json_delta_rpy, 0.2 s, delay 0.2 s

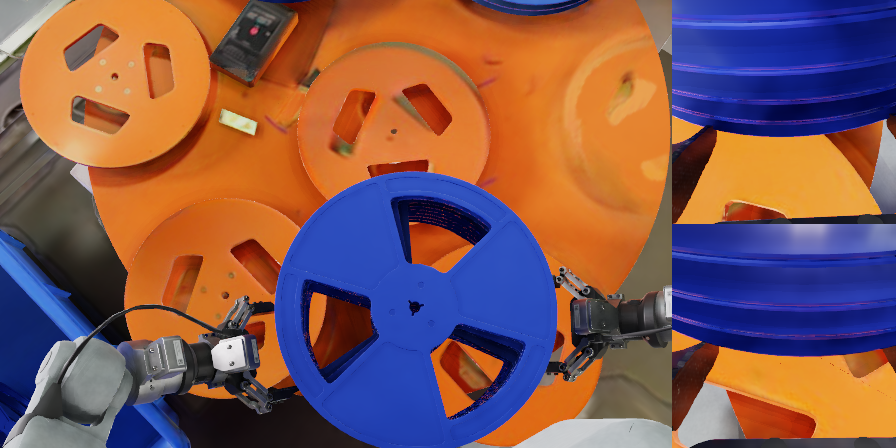R 173 -221 57, 41 70 -58, 87 -50 0, 100. L 289 52 53, -21 -77 -60, -96 27 0, 100. Camera 178 54 1206, 20 -11 -97, -48 -88 0

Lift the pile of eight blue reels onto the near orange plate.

{"right": {"position": {"x": -25.9, "y": -27.1, "z": -1.2}, "rotation": {"roll": 0.0, "pitch": 0.1, "yaw": -1.9}}, "left": {"position": {"x": -19.4, "y": -30.1, "z": 0.1}, "rotation": {"roll": -0.1, "pitch": 0.0, "yaw": -1.5}}}
